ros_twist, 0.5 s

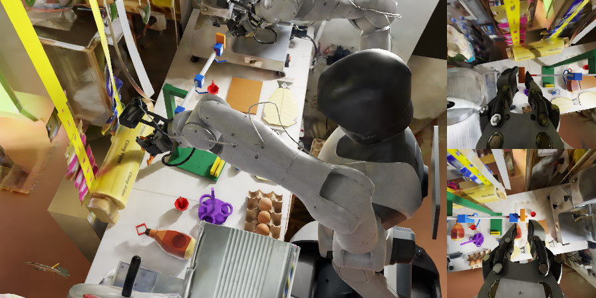R 486 -307 431, 70 -10 -71, -14 -99 0, 22. L 577 172 455, 70 -10 -71, -13 -99 0, 12. Camera 239 700 1335, 14 -53 -84, -97 -26 1

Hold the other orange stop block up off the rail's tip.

right_twist: {linear: {x: 0.000, y: 0.000, z: 0.000}, angular: {x: 0.00, y: 0.00, z: 0.00}}
right_gripper: {position: 0.024}
left_twist: {linear: {x: 0.000, y: 0.001, z: 0.057}, angular: {x: 0.00, y: 0.00, z: 0.00}}
left_gripper: {position: 0.000}
